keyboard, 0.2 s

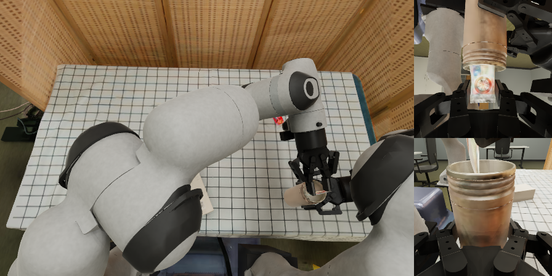R 305 715 86, -95 30 -9, -10 0 100, 63. L 302 603 94, 21 42 -88, 97 2 24, 34. Camera 863, 1 93 36, 100 -1 0

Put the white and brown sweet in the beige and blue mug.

R> x40 L> r1 z34
